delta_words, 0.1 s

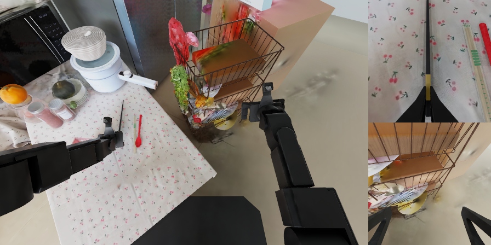R 287 524 390, 7 56 83, 99 -14 1, 99. L -323 718 345, -5 76 65, 100 0 8, 5. Base. Camera 733, 0 86 50, 100 0 0

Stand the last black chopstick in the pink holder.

L left 3 up 14 near 11 tipnear 3 cw 1 close 5 B500500500
